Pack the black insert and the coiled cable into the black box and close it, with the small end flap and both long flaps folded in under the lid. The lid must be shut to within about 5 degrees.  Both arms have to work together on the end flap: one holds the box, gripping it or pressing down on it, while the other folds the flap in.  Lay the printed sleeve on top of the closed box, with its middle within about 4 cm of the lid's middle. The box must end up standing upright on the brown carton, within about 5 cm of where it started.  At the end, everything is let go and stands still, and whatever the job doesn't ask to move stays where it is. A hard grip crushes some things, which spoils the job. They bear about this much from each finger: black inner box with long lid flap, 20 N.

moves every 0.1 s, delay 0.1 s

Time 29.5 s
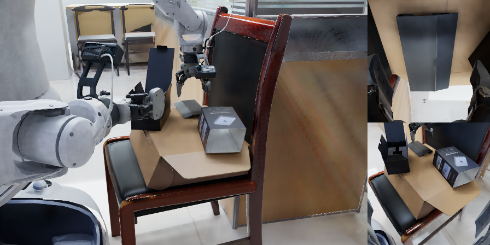C522 R476554421536503593593500464127e386535322 L508595534503600490403500475097e451477524

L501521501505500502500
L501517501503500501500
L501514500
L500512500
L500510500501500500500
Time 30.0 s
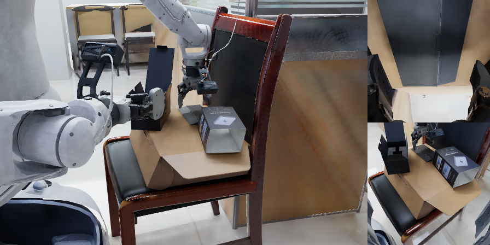C522 R476554421536503593593500464127e386535322 L509605534500600496403499475097e453489518

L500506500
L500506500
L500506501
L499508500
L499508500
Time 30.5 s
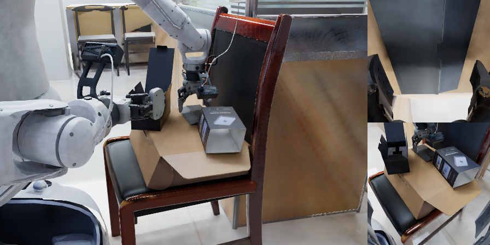C522 R476554421536503593593500464127e386535322 L509609534500600497403500475097e452494515

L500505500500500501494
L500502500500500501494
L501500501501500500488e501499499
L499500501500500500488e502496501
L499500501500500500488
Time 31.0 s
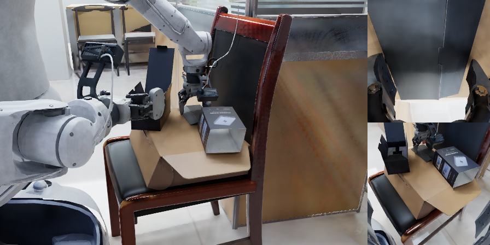C522 R476554421536503593593500464127e386535322 L509610534500600497403499475086e451498513

L499500500500500500488
L499500500500500500488
L499500500500500500494
L500500500500500500494
L500500500500499500494
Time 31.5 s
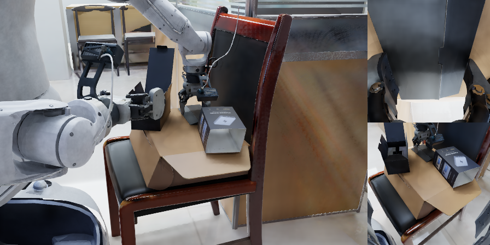C522 R476554421536503593593500464127e386535322 L509610534500600497403499475082e452497514

L500500500500500500504
hold
hold
L500484500
L499467500
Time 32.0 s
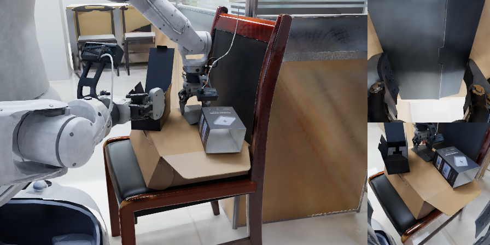C522 R476554421536503593593500464127e386535322 L508609534499600497403499475082e452494515

L500452497
L497448494499501499500
L493447491498503500500
L492446492498503500500
L485451488497505499500
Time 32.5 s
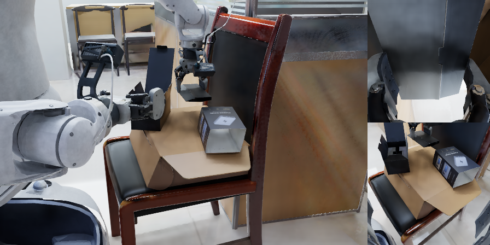C522 R476554421536503593593500464127e386535322 L506589533499600497403498477082e452469524

L477457484496507499500e474457524
L472475480496509500500e475472522
L473489477495510499500
L472496477494509499500
L471497479494509500500
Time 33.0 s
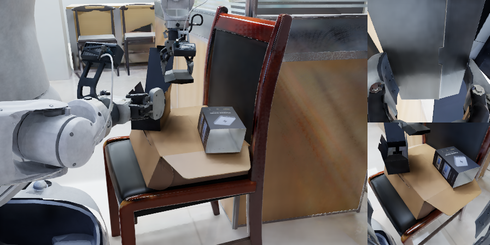C522 R476554421536503593593500464127e386535322 L493573524499600491400498493082e441451534

L470498480495509500500
L473499480496508500500
L483499487497505500500
L487499490497504500500
L487499491498505499500
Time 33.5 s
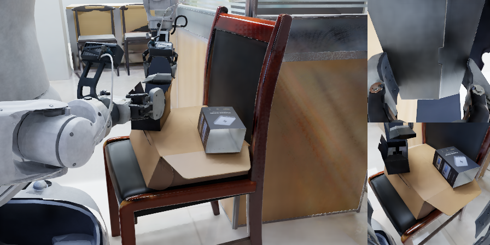C522 R476554421536503593593500464127e386535322 L480573515497599484400498506082e435448539

L487499490498504500500
L490498492498503500500
L493499495498503499500
L493499495
L494499496499502500500
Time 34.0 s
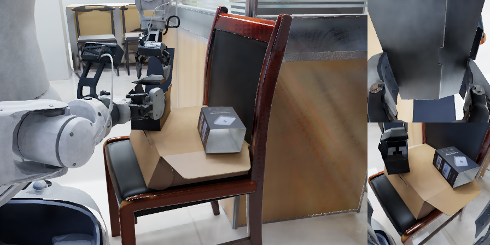C522 R476554421536503593593500464127e386535322 L475573511496598481401499513082e432448541

L495499497
L495499496499502500500
L495500496
L498500498
hold
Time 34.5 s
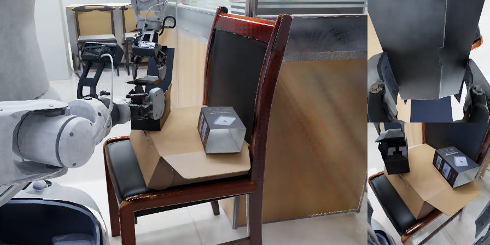C522 R476554421536503593593500464127e386535322 L472573509495598480401499516082e431447541

L502499501
L502499501
L502499501
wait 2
L502500510507500498500
L503500518515500497500
L502499518517501498500
L502499518517501498500
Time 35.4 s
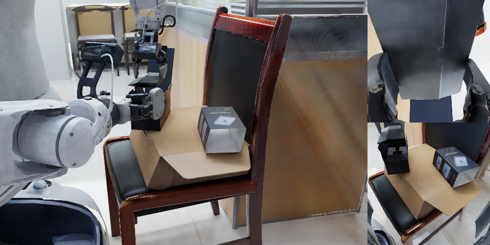C522 R476554421536503593593500464127e386535322 L473573515499600494401499516081e432446540

L502501518518500498500
L501503516518501498500
L500510510517501498500e520509485
L498516505517501498500e524516483
L497522499513501499500
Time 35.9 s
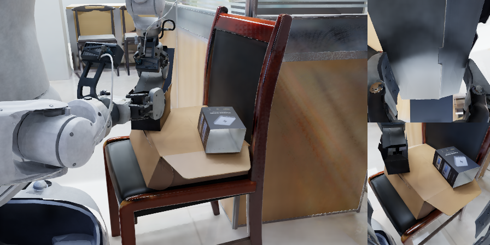C522 R476554421536503593593500464127e386535322 L475574525504596528401500515081e441446532

L497523497509501500500
L498516499506501500500
L498513498
L499512498
L499512499
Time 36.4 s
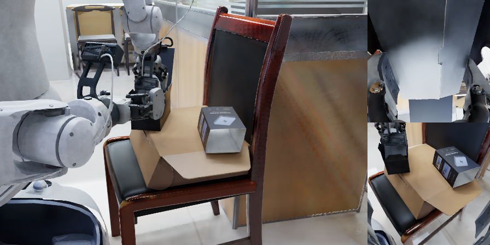C522 R476554421536503593593500464127e386535322 L474582525505592540401499516081e449453526

L500507498
L500506498
L501507498
L500508498
L500508498
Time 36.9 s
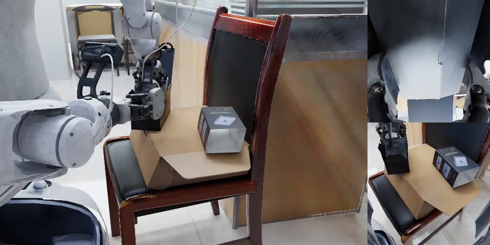C522 R476554421536503593593500464127e386535322 L474586525505591540401498516081e450456525

L500508498
L500506498
L500503497499500500514e499504503
L500501497499500500506e498502503
hold
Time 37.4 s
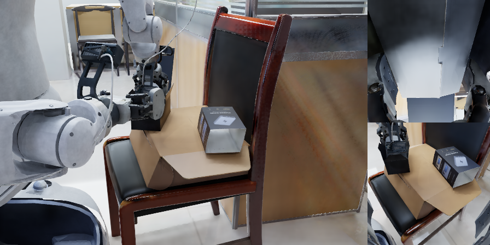C522 R476554421536503593593500464127e386535322 L474588524505592540401499516087e451459525

hold
hold
hold
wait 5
R499502506498500501492 L500491500494500501500
R498503511497499501492 L500482499488500501500
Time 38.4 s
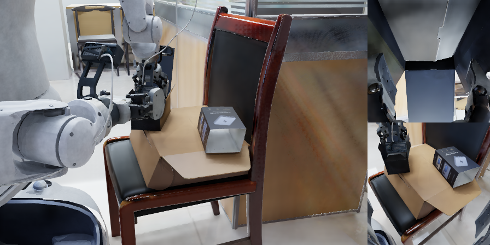C522 R476555421536505593593500464125e386535322 L474588524504593538401498516087e449458526

R497501515498498500488 L502477501486499501500
R497502515498498500491 L501477501485499501500
R497503515498498501488 L502484497487499500539
R497503515498498501491 L501491492490499501539
R497502515497498501488 L499495488490500501526
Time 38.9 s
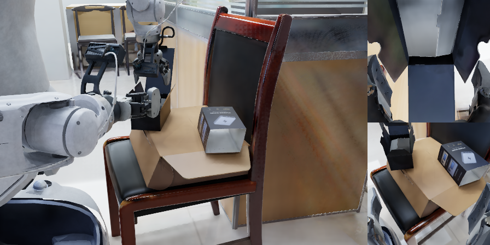C522 R474557428533510594594500467107e388537325 L474580522502599514401500516109e438450537

R497503515497498500491 L500495488490499500507e487502512
R497502515498498500488 L499499489490499495500
R497503515498498501491 L499502488490500489500
R497503515498498501488 L494508491493499492500
R497503515497498501491 L494513494496499496500
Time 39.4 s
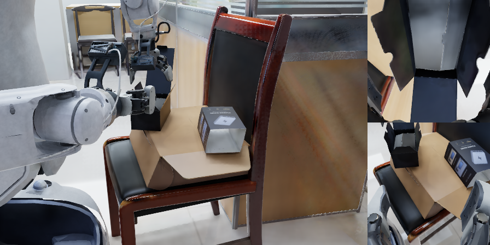C522 R473559435529515594596500471089e390540328 L474579516511599498402511516125e431451543

R497504514497498500488 L497516497
R497503514498499500491 L497516498
R497504515497499501488 L503508499
R497504515497498501491 L505502499
R497502515498498501488 L508498498
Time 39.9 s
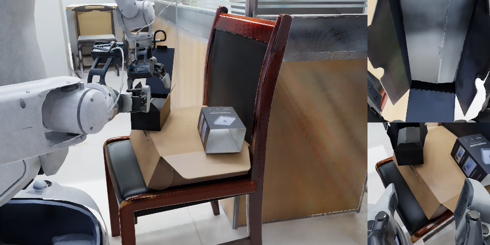C522 R471561442526521594596500473070e392542332 L473585515513599496402514515125e432455543

R497503514497498501491 L507498498
R497504515497498501488 L504504496501500508500e514505491
R498503515498498500491 L499510495502501517500e526510481
R497504515498498500488 L502504493501501509484
R497504514497498501491 L503497494500500500484
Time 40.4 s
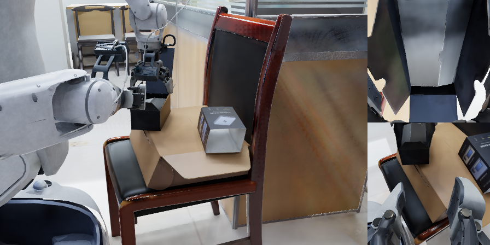C522 R469564449523526594597500477051e395545337 L474587514500600497401500516123e438457539

R497504515497498501488 L496495496499500499474
R497503515498498501491 L495494498499500500482
R497504515497498501488 L494497501500499500472
R497504514497499501491 L496499501500499500480
R497503515498499500488 L497501501500500500472
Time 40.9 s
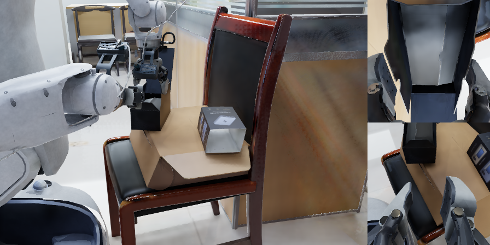C522 R468566456519532593598500480033e398547342 L473585513500600497401501516083e437456540

R497504515497498500491 L499502501500500500481
R497504515497498501488 L499504500500500498475
R497503515498498501492 L500506500499499496484
R497503515497498501489 L500507500499499495480
R497503514497498501492 L500508500499499496485
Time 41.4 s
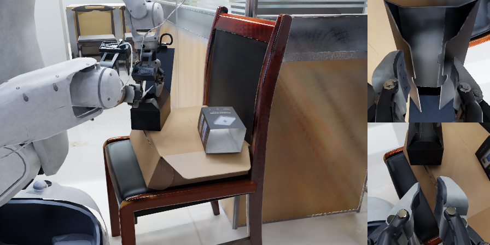C522 R466569463516537592599501483015e400548348 L473586513504600497401505516047e436457540

R498501509 L499506500499500498490
R499502507499499500492 L497506501500500498492
R499502508498499500493 L498506501500499498494
R498501509 L497506501500499498500
R499501507499499500500 L497505501
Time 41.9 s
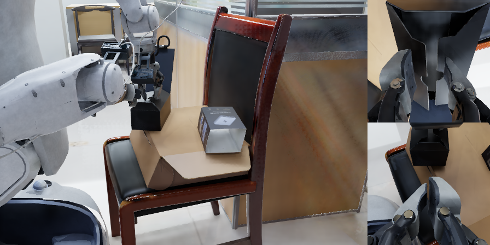C522 R465570467513540591599501485000e402549351 L474589512510599496402510516033e435458541

R499501504 L497506501499500497500
L497507501499500496500
L497507501
L496506501
L497504501
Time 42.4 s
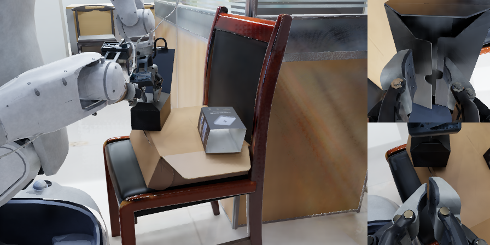C522 R465570468513541590599501486000e403549353 L474591512515599495402516515032e435460542

L497502501
L498501501
L498501500
L498501500
hold
